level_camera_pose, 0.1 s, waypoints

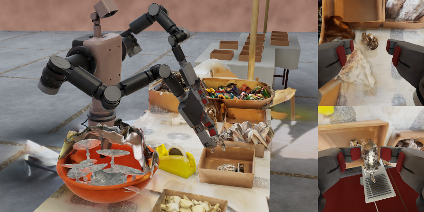R 258 731 1514, 57 82 5, 26 -23 94, 25. L 259 720 1966, 45 88 -14, -30 0 -95, 106. Camera 846, 0 34 94, 100 0 0
R565683629557582505526477594025 L565680742545588486470500405106

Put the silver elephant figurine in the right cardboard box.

R565689629557582505526477594002
